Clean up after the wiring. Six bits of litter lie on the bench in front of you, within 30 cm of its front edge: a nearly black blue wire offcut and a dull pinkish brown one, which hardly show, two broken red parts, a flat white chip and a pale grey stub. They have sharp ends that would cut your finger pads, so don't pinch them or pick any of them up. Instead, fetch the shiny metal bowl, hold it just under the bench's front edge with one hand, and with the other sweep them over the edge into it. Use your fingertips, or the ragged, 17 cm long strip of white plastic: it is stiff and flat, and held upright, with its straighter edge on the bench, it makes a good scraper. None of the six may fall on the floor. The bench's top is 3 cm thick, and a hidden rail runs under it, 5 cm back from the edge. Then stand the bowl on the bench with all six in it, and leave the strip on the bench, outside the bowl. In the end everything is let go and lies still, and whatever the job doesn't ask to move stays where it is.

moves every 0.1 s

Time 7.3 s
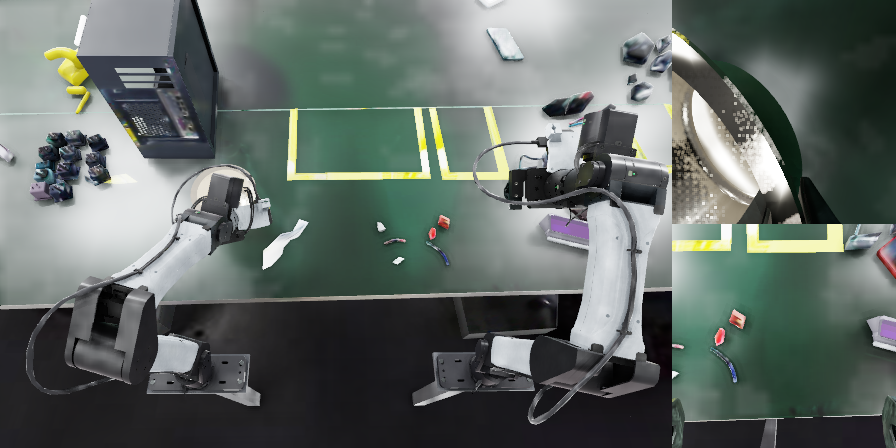C562 R594660353500587549600499502098 L439714369487582556520558421013

hold
hold
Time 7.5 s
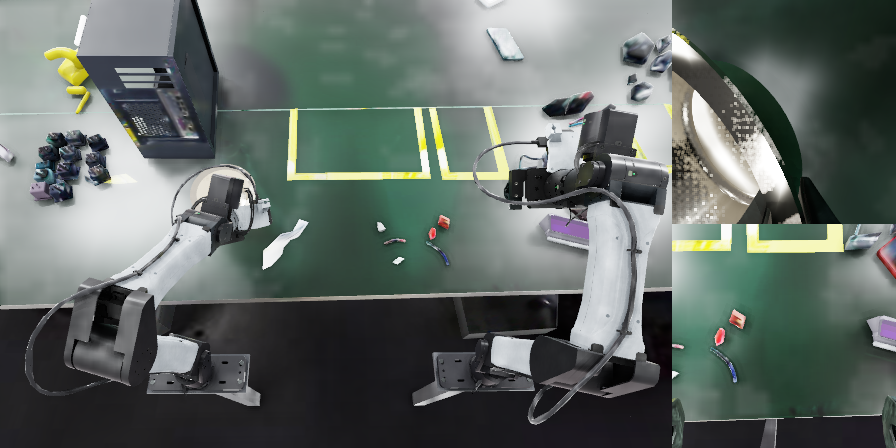C562 R594660353500587549600499502098 L439714369486581556521558421013

hold
hold
R497506503501496501500 L511500492500506500490
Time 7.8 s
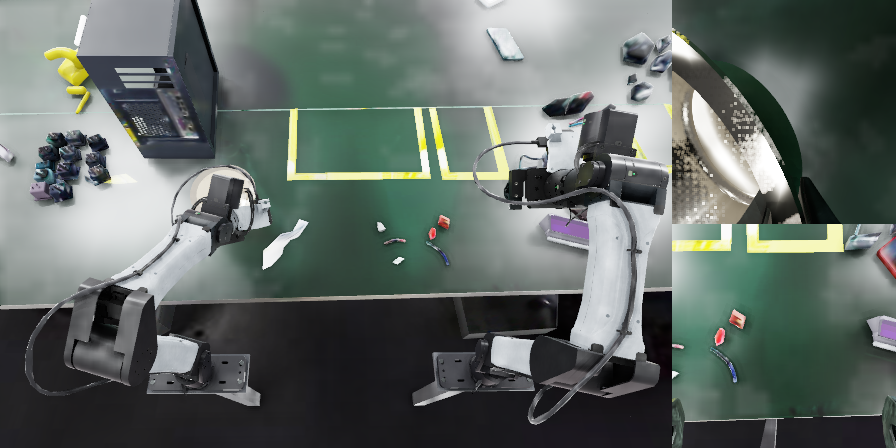C562 R594660353500587549600499502098 L439714369486581556521558421013

R495511507502493502500 L521501484499511500490
R489521512504486505487 L537501470499520500490
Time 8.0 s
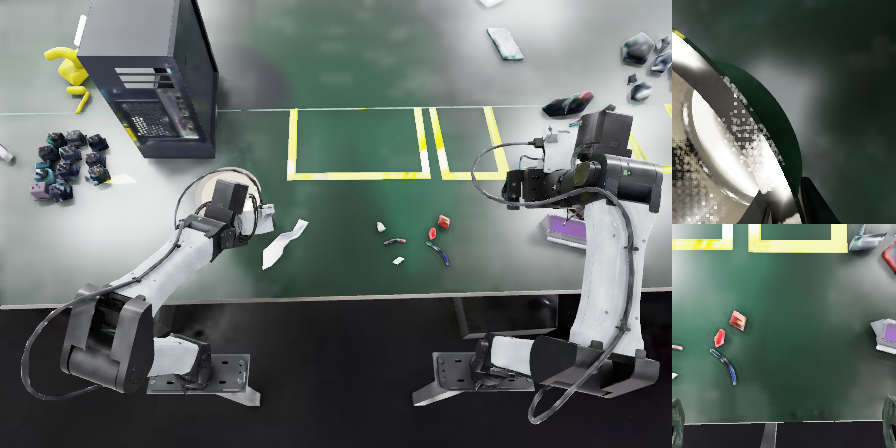C562 R594663355498587549600500504095 L443713365490581558516559421013

R484525515507480507487 L547503460498526500490
R479529516508474509483 L555505451497531500490
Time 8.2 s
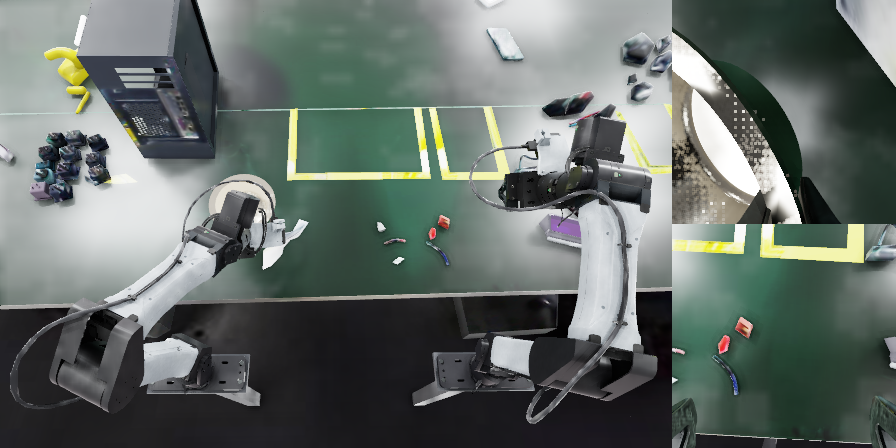C562 R592668358491585551599503512083 L451713359498581559504559419013

R475530517509471510489 L558507448496533501490
R473531518510468510485 L559507447496534501490
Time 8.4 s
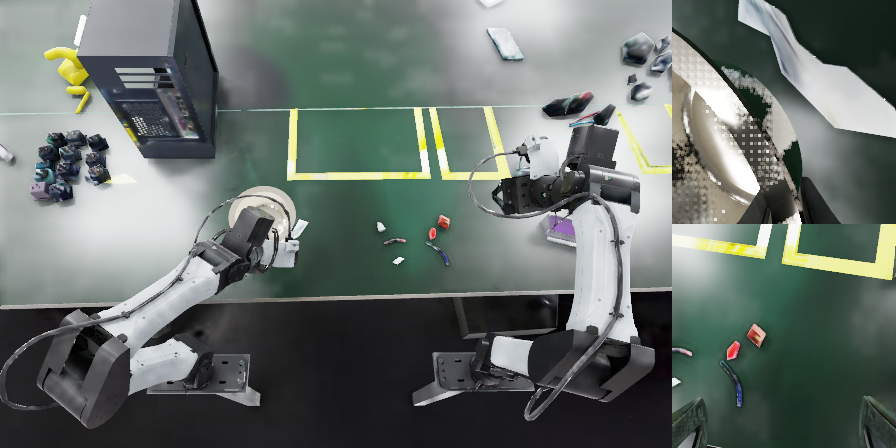C562 R590674362481583553597506525073 L461714350509581558489559420013

R472532519510467511490 L559508446496534501490
R472534520509467511485 L558508446496534501490
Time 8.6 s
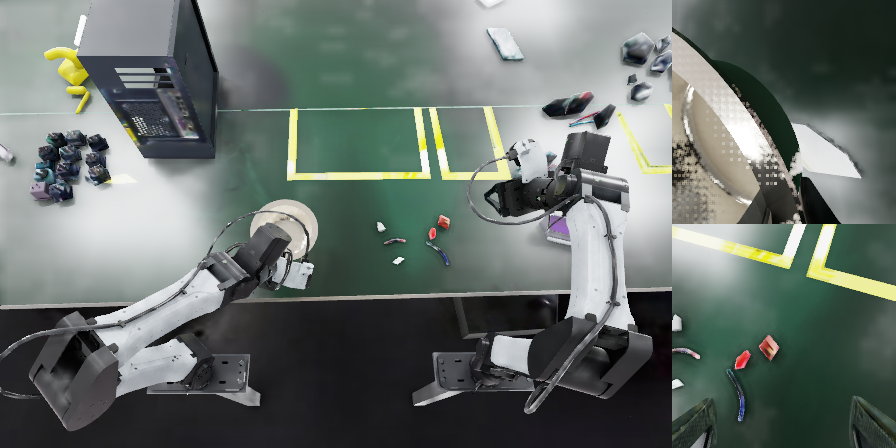C562 R587680365469579553592509539063 L472714342520581555474558423013

R472535520509467512489 L557508445496533502490
R472534519510468512485 L557508445496533502490
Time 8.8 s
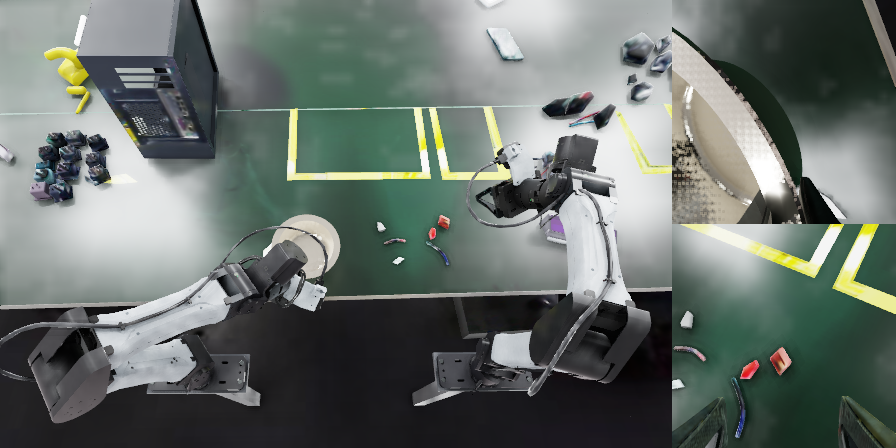C562 R583687369458576549584512553053 L482715333529582549460557429013

R473533519511468512489 L557508445496533502490
R473533518512468512485 L559508447496533502490
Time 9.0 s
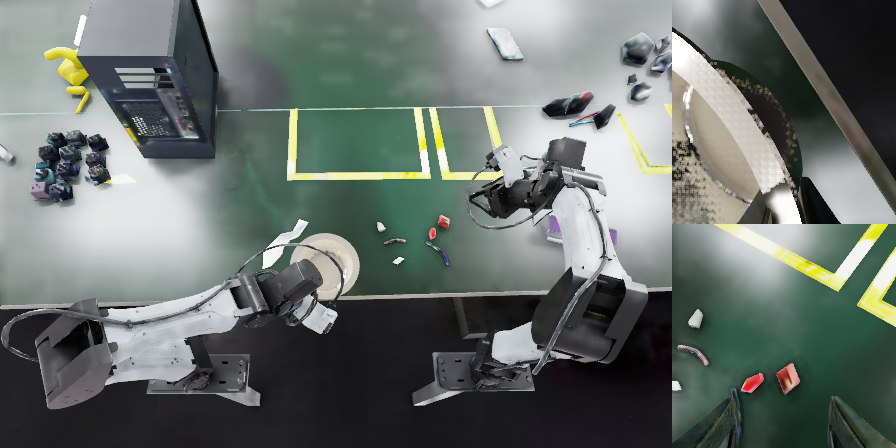C562 R580693373447572545575515565043 L490717324536584542446555436013

R474532518513468512489 L563503448497534501490
R473532518513468513485 L565501451497534499490
